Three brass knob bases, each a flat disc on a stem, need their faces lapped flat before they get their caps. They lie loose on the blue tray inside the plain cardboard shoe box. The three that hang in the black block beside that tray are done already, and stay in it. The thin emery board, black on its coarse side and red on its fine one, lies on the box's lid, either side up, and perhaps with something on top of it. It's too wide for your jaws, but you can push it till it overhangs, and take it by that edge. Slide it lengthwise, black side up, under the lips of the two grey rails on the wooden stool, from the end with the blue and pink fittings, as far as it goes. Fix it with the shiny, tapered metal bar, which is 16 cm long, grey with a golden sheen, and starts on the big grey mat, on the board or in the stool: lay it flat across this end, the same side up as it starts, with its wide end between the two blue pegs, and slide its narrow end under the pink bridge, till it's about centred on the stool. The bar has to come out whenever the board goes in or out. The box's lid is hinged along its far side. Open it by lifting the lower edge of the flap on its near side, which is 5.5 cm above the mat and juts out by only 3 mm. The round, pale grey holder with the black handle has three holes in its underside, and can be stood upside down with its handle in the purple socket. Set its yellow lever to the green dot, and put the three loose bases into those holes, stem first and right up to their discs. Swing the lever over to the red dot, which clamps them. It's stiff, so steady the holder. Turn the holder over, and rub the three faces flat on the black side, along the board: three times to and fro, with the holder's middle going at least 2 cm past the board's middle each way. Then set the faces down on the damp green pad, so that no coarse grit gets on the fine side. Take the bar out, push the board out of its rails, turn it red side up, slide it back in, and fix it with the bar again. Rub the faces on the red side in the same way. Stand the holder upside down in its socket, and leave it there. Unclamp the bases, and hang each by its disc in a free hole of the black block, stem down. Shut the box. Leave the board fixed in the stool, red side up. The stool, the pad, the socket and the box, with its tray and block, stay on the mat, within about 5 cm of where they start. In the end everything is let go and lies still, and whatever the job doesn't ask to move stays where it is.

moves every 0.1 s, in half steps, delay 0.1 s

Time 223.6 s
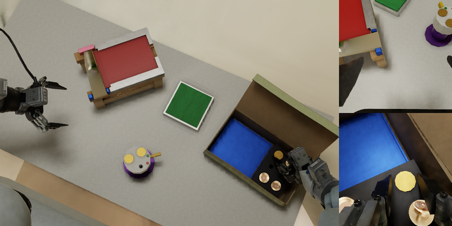C575 R576824304466577554584499554035e568695220 L430784334571570507510500401101e326654321

hold
R501480497
R501460497
R465444502
R424438504500496500500
R377442504501492502500
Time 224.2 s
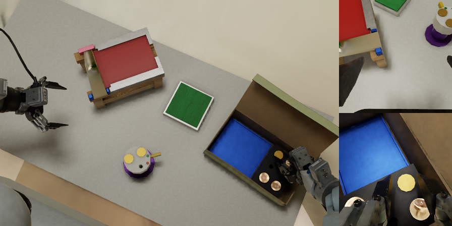C575 R573817303467578554585499553035e570689214 L430784334571570507510500401101e326654321

R365446506501492502500
R353460501499492503500
R356468502501492502500e497494470
R352480499499492503500e494508478
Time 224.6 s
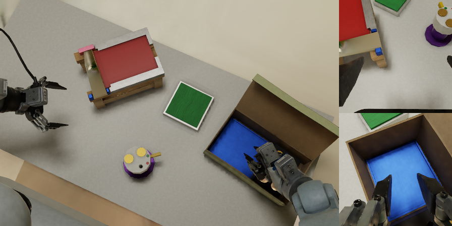C575 R548808304466578552582499557035e572682206 L430784334571570507510500401101e326654321

R355488500499494503500
R356492502500492500506
R353492501500492500506
R352494497499492503505
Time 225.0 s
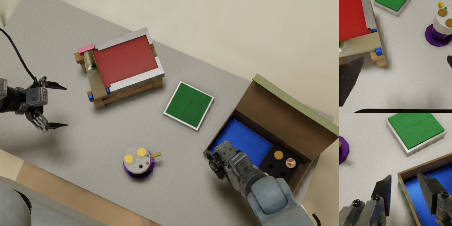C575 R521806304464579550580498560038e570685205 L430784334571570507510500401101e326654321

R352494494499492503500
R357494495498494501500e479558517
R357494495498494501500e474566519
R376492501501494502500
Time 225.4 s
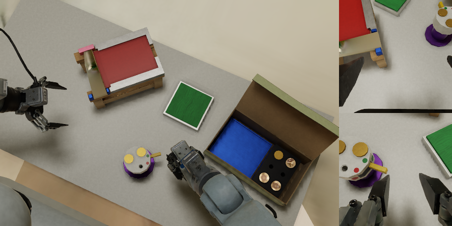C575 R493806303462579548578499563041e568694210 L430784334571570507510500401101e326654321

R396492502
R435498499498498501500
R453498494498496501500
R484500499
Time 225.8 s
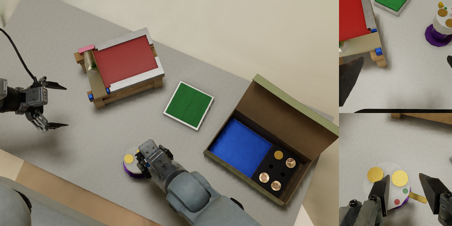C575 R475805303460579547576500565041e564703214 L430784334571570507510500401101e326654321

R493500499
hold
hold
R502514499
R500524500
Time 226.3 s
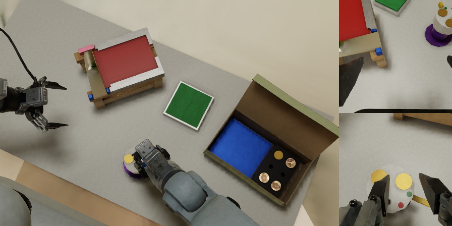C575 R473805303460579547576499565041e563704215 L430784334571570507510500401101e326654321

R499532498
R499534498
R501530497498502501495
R500524500498502501495
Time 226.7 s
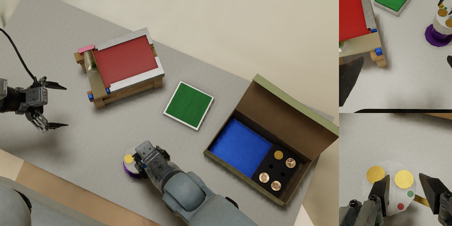C575 R473811303461579547576499565040e562706216 L430784334571570507510500401101e326654321

R500514500500500500460
R500504500500500500462
R502502499499500498473
R502502499499500498473
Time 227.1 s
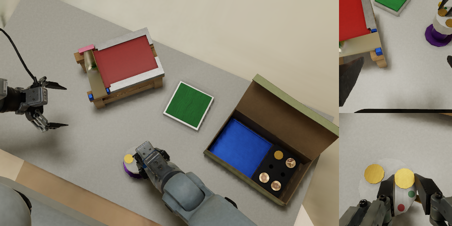C575 R473813304461579547576499565027e561707216 L430784334571570507510500401101e326654321

R502502499500500500473
hold
hold
hold
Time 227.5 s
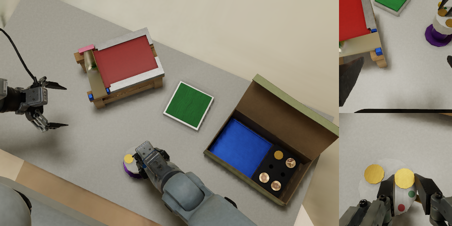C575 R473813304461579547576499565027e561707216 L430784334571570507510500401101e326654321

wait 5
R501490497
R501480497
R498466501
R494458505
R503444505501504502490
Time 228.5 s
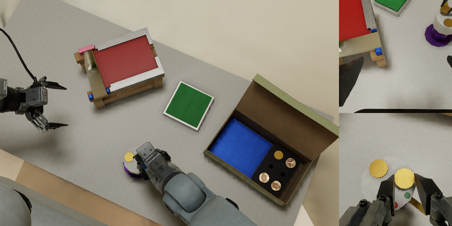C575 R474810302461580546576499565027e562705215 L430784334571570507510500401101e326654321

R512432505501508502490
R558434500503524501490
R601438497504542500490
R623446487502550499490
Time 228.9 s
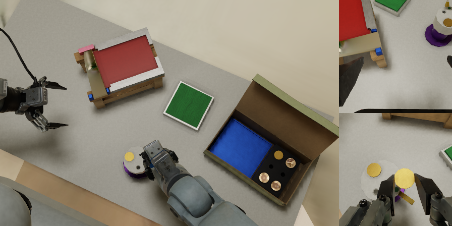C575 R483799302468580551584499554027e565698208 L430784334571570507510500401101e326654321

R614444486501548502490
R615448490503548501490
R618452491504548500490
R616468487503548501490
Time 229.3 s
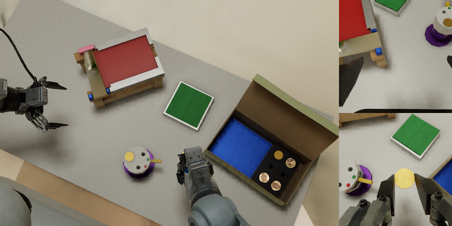C575 R509790299488580559598499520027e568684195 L430784334571570507510500401101e326654321

R618480487502548499490
R618498487502548499490
R621512487502548499490
R623530487500548500490
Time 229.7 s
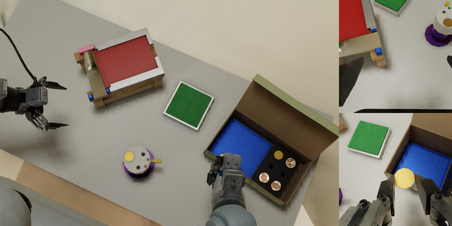C575 R536789296513579560598500480027e569676190 L430784334571570507510500401101e326654321

R623540487500548500490
R624550488501548497490e490536498
R622554489501546497490e489546501
R620556486500548500490
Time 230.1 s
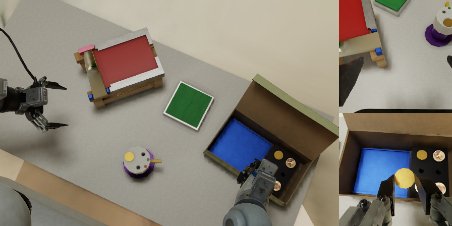C575 R559797294530579553587499451027e568679190 L430784334571570507510500401101e326654321

R624554486502548499490
R587552495502532499490
R552554497499518498490
R519544502500510500490
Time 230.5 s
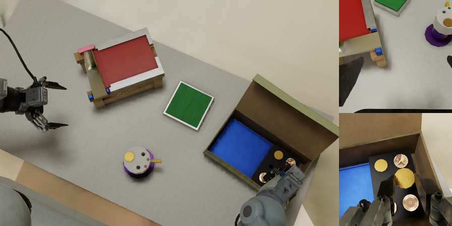C575 R579809291543579543571499430027e566688192 L430784334571570507510500401101e326654321

R506532504
R500516504
R497504504e493510495
R496498506e495506494
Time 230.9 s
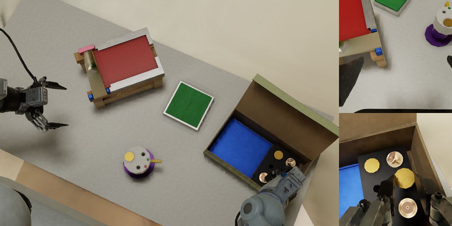C575 R581815291545579541569498427027e565693194 L430784334571570507510500401101e326654321

R495498507
R495498509
R497496508
R497496508
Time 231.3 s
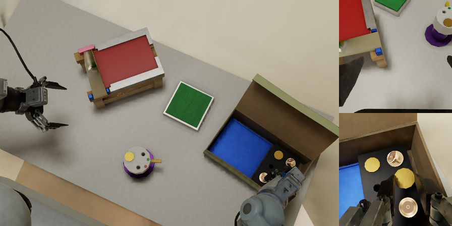C575 R581815291545579541569499427027e564693193 L430784334571570507510500401101e326654321

R499496507
R499496507
R499496507
R497496508
R497496508
R498496505
R498498505
R498498505
R498498505
R498498505
R496498506
R497498504
R499498503
hold
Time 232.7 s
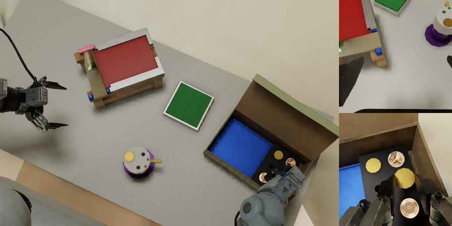C575 R581815291545579541569499427027e564694193 L430784334571570507510500401101e326654321

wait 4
R497502499
R496506497
R498512496
R498516496
R500514496
R498512496
R498512496
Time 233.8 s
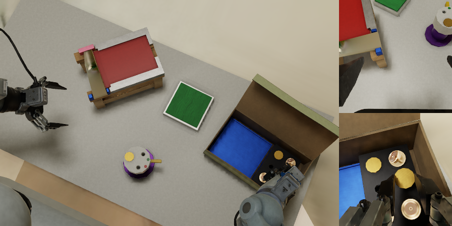C575 R581817292545579541569499427027e563695194 L430784334571570507510500401101e326654321

R498514496
R497514495
R499512494
R497512495
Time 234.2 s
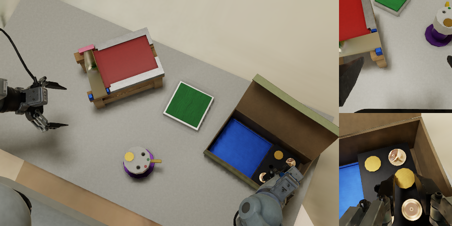C575 R581818292545579542569499427027e563696194 L430784334571570507510500401101e326654321

R498514496
R498518496
R500518496
R500518496
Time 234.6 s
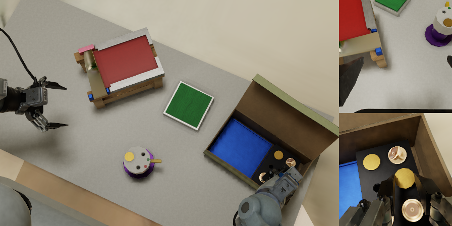C575 R581821292545579542569499427027e563697195 L430784334571570507510500401101e326654321

R500516496
R500518496
R501518497
R501514497
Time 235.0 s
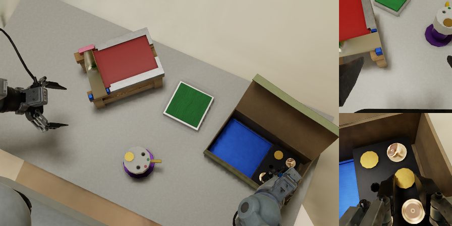C575 R581824292545579541569499427027e562699195 L430784334571570507510500401101e326654321

R500508496
R498504496
R499502498
hold
R498502496
R498502496
R501502497
R501502497
R498502496
R498502496
R499502498
R499502498
R500502496
R500502496
R499502498
R499502498
R501502497
R500502496
R498502496
R499502498
R499502498
R501502497
R500502496
R498502496
R499502498
R499502498502500499514
R500502496500500500509
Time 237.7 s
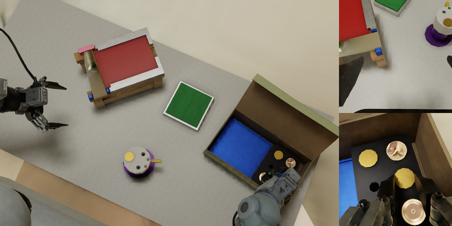C575 R581824292545579542569499427028e562700196 L430784334571570507510500401101e326654321

R498504496500500500507
R500504496
R501502497
R500504496
R500504496
R500482496
R498462496
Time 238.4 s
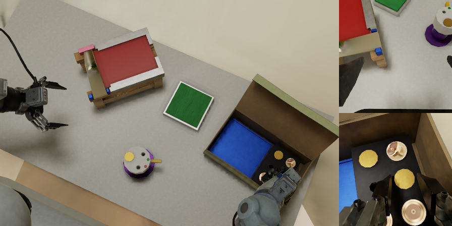C575 R581824292545579542569500427035e562699195 L430784334571570507510500401101e326654321

R463440502500486500500
R427428509500474500500
R393430508498466501500
R377436507499460503500
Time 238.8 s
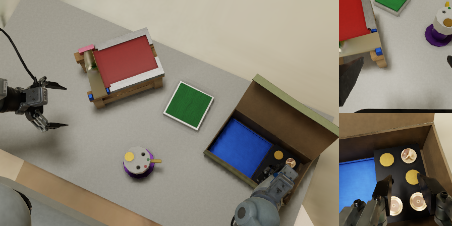C575 R573811293540578547577499436035e565691192 L430784334571570507510500401101e326654321

R369450506499458503500
R369460506499456503500
R360480506499456503500e494504487
R363492507498456501500e489522492
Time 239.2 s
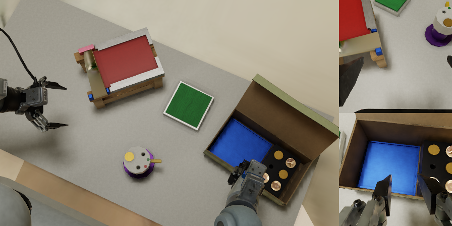C575 R547801295524579557593498463035e566685190 L430784334571570507510500401101e326654321

R357504508497454504505
R359508512499454503505
R360512509499454503500
R358512510499454503500
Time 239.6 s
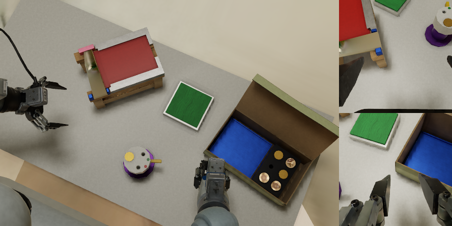C575 R519801297504579561600498496039e564691190 L430784334571570507510500401101e326654321

R362510510499454503500
R360510511499454503500e477558525
R363510512500454500500e476562532
R365512511501456502500
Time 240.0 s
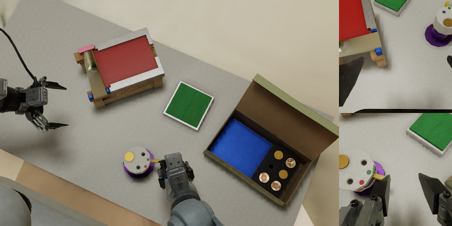C575 R490803298482579558595499531039e561702196 L430784334571570507510500401101e326654321

R385510507499460503500
R405510506498466501500
R438508506499478498500
R459506502500488500500
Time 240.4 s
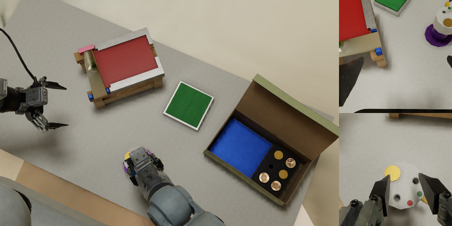C575 R468804300467579551584499555039e557711205 L430784334571570507510500401101e326654321

R482506500
R494504496e504498513
R500504496e505494511
R501504497
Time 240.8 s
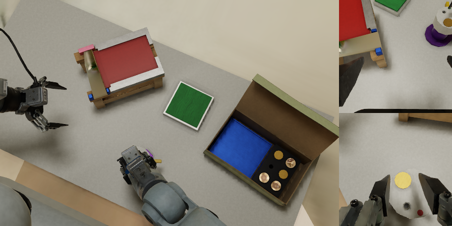C575 R465804300465579550582500558039e556712208 L430784334571570507510500401101e326654321

hold
R501504497
R499502498
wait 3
R497514499
R496524502
R495532503
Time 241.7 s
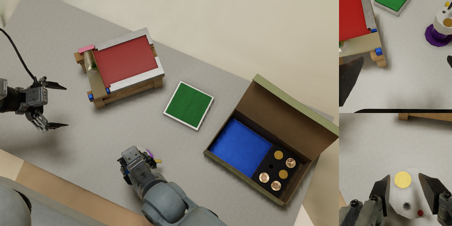C575 R465806300465579550582499558039e556713209 L430784334571570507510500401101e326654321

R494536501
R496532497e499504521
R498526496e503500521
R502514499499498498460
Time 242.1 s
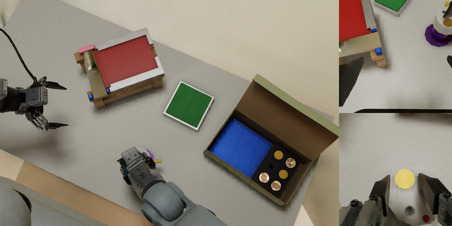C575 R464812301465579550582500558039e555714212 L430784334571570507510500401101e326654321

R499506498500498500460
R500504496500500500472
R500504496498500501473
R500504496497500499473
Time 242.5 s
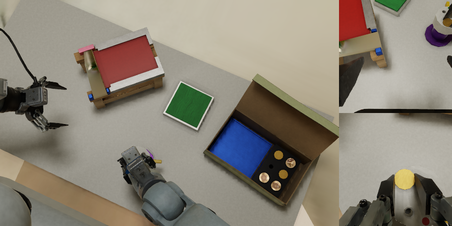C575 R464813301465579550581499558027e556714213 L430784334571570507510500401101e326654321

R500504496497500499473
R502504495
R502504495
R500504496
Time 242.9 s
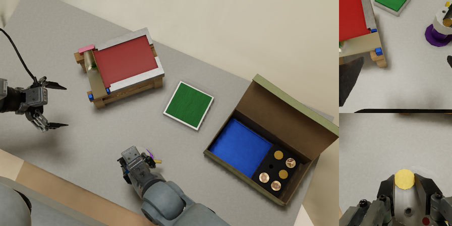C575 R464813301465579550581500558027e556714213 L430784334571570507510500401101e326654321

R500504496
R502504495
R502504495
R500504496
R500504496
R502504495
R502504495
R500504496
R500504496
R502504495
R502504495
R500504496
R500504496
R502504495
R502504495
R500504496
R500504496
R502504495
R502504495
R500504496
R500504496
R502504495
R502492495
R500480496
R502470499
R502464504
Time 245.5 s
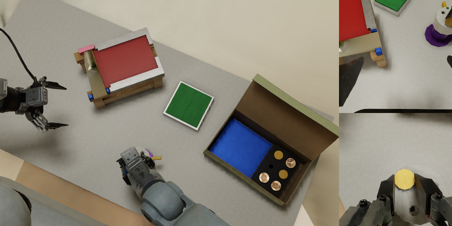C575 R464811300465580549581500558027e556713213 L430784334571570507510500401101e326654321

R502458504
R502452504e520474508
R521450503503506501490e527464500
R538450501502510499490
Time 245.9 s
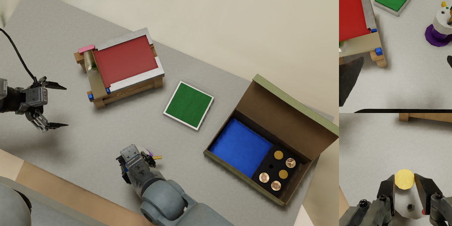C575 R465802300465580550582500557027e559709212 L430784334571570507510500401101e326654321

R584468494500522500490
R619478497503534501490
R641492493501540497490
R634492492500538500490
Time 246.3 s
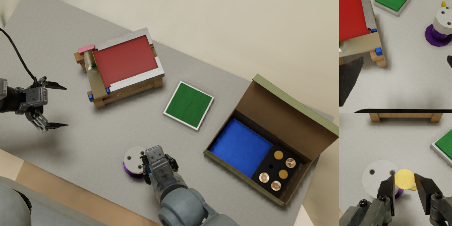C575 R484797300476579556591500540027e564699204 L430784334571570507510500401101e326654321

R636494496500538500490
R640498496501538497490
R640504494501538497490
R639510492499538498490
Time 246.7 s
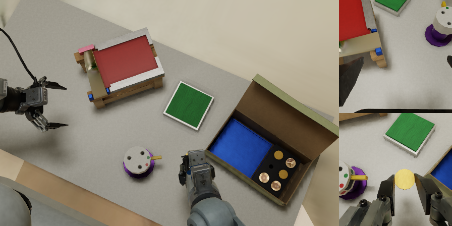C575 R511796300492579560599500514027e567687195 L430784334571570507510500401101e326654321

R641518493499538498490
R642522495501538497490e496488478
R643526492501538497490e493498481
R642530490500540500490
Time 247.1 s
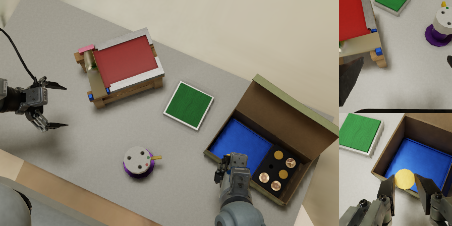C575 R539800299509579560599500486027e567683191 L430784334571570507510500401101e326654321

R640530491499538498490
R640530494501538497490
R599538498501526497490
R564546498501516497490
